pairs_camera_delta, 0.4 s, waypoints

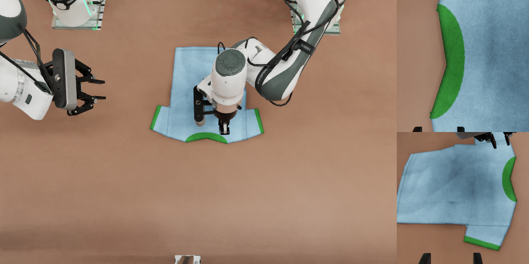R -258 -110 757, 53 -3 85, 5 100 0, 39. L 81 -22 984, 1 39 92, -2 -92 39, 33. Camera 1040, 0 -32 -95

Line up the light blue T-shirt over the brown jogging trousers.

R: position x=-4 y=+9 z=-32 rotation rx=+2.1 ry=+4.0 rz=-1.5 grip=-1 | L: position x=-17 y=+16 z=+7 rotation rx=+4.1 ry=-1.3 rz=+1.2 grip=-1
